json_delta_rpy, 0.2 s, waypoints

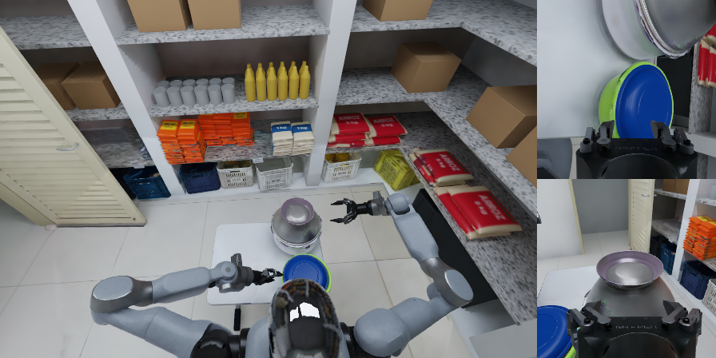R 548 -255 295, 23 86 -45, 97 -26 -1, 92. L 298 26 171, 19 -68 -71, 12 -70 71, 56. Camera -92 57 1283, 66 -1 -75, -5 -100 -3

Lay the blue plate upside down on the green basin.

{"right": {"position": {"x": -0.2, "y": 0.1, "z": -0.1}, "rotation": {"roll": -0.1, "pitch": 0.0, "yaw": 0.0}, "grip": 0.90}, "left": {"position": {"x": -1.2, "y": 4.8, "z": 12.0}, "rotation": {"roll": -0.1, "pitch": -0.1, "yaw": -0.1}}}
